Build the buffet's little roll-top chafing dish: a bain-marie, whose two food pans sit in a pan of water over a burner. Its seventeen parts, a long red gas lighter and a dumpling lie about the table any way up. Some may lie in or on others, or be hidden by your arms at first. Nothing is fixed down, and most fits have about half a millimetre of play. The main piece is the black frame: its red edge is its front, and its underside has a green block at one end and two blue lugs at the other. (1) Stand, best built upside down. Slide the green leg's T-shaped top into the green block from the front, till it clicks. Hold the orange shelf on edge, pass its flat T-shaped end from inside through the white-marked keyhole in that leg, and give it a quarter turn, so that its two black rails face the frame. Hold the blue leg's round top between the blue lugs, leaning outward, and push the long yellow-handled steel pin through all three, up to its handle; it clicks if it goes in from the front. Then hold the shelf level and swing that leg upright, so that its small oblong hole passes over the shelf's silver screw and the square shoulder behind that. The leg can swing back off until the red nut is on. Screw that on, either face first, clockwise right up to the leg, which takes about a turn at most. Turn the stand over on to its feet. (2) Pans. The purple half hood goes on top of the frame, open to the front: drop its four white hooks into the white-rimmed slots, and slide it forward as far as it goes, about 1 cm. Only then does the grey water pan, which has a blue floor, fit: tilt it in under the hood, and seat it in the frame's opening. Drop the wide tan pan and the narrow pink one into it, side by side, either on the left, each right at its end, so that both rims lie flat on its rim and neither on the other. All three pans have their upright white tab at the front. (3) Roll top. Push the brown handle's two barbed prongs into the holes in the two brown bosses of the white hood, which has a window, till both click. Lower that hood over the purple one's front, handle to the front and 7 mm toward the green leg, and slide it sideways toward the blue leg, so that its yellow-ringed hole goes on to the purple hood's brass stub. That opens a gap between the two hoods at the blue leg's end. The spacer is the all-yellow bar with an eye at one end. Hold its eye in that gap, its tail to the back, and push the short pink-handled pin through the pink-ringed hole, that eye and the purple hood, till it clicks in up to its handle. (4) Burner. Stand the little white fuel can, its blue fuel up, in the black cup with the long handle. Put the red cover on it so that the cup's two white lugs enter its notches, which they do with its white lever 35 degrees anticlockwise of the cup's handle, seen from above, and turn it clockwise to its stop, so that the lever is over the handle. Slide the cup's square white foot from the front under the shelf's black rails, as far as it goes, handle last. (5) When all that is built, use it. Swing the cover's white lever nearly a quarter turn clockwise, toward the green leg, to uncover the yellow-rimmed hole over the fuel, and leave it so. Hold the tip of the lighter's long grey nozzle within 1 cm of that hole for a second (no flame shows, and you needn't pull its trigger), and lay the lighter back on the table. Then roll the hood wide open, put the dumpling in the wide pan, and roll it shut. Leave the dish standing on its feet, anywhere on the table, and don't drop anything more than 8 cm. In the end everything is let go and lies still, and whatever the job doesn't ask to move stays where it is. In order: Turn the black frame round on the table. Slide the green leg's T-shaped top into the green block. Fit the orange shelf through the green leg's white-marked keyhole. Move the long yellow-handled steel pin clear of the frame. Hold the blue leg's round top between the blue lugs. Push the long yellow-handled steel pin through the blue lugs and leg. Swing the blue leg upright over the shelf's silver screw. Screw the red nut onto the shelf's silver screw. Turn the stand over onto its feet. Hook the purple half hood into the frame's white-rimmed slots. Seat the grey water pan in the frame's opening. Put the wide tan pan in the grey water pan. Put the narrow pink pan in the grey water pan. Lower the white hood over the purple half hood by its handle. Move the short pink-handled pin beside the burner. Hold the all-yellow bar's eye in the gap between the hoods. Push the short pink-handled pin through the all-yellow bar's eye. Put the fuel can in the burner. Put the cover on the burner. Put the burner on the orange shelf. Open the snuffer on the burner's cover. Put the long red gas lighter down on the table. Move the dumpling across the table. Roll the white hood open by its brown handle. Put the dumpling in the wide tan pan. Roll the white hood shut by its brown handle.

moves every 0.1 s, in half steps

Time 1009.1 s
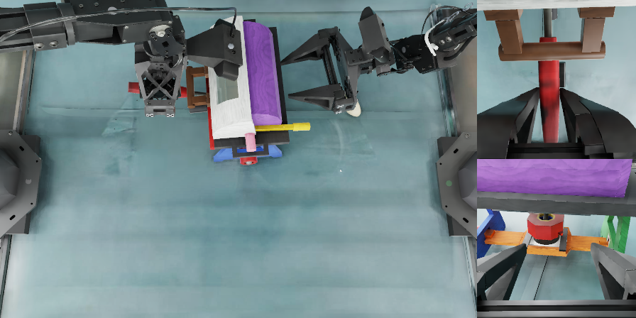C576 R518675331402508483483499599061 L466665322485599501502501400019

L506502499
L507502500
L504502501
L506500502
L506500502
L506500502
L506500502
L506500502
